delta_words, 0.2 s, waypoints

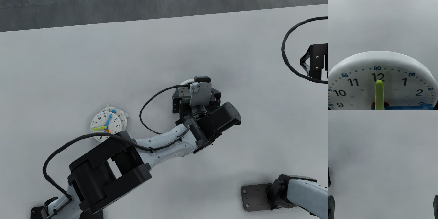R 343 500 257, -5 88 47, 99 0 10, 98. L 88 759 284, -8 49 87, 100 2 8, 93. Camera 802, 0 96 28, 100 0 0

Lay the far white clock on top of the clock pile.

R right 0 open 1 L left 1 up 3 tipaway 0 close 10
